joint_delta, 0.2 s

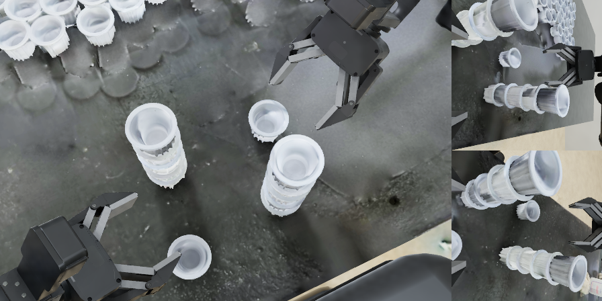R joints -25 -59 32 -110 -22 14 81, 361 -175 144, -22 73 -64, 96 29 0, 75. L joints -9 72 -33 -145 48 29 -19, 288 55 158, 20 -85 -49, -98 -21 -2, 78. Camera 162 21 753, 28 -13 -95, -42 -91 0

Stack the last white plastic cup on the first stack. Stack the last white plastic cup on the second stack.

R496527515554523471500496 L548507469515448453507494
